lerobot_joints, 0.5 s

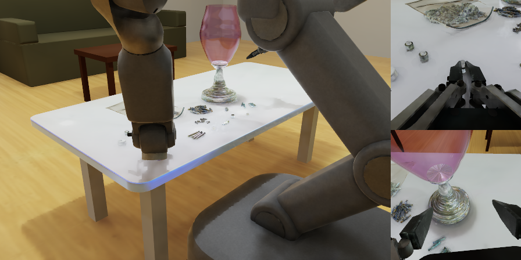R joints -120 49 43 114 34 0 -3, 309 -341 190, 80 19 -57, 25 -97 2, 88. L joints 71 -39 31 -74 -29 -42 -4, 269 202 22, 71 -58 -40, -63 -77 0, 8. Camera -487 802 452, 64 -66 -40, -72 -70 0
{"right_j1.pos": -120.4, "right_j2.pos": 49.1, "right_j3.pos": 43.3, "right_j4.pos": 114.2, "right_j5.pos": 34.1, "right_j6.pos": -0.1, "right_j7.pos": -3.2, "right_grip.pos": 100, "left_j1.pos": 70.7, "left_j2.pos": -38.6, "left_j3.pos": 30.7, "left_j4.pos": -74.1, "left_j5.pos": -29.3, "left_j6.pos": -41.7, "left_j7.pos": -3.9, "left_grip.pos": 9}

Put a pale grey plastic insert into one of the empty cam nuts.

{"right_j1.pos": -120.4, "right_j2.pos": 49.1, "right_j3.pos": 43.3, "right_j4.pos": 114.2, "right_j5.pos": 34.1, "right_j6.pos": -0.1, "right_j7.pos": -3.2, "right_grip.pos": 100, "left_j1.pos": 73.3, "left_j2.pos": -40.1, "left_j3.pos": 26.1, "left_j4.pos": -73.6, "left_j5.pos": -28.1, "left_j6.pos": -40.9, "left_j7.pos": -1.5, "left_grip.pos": 0}
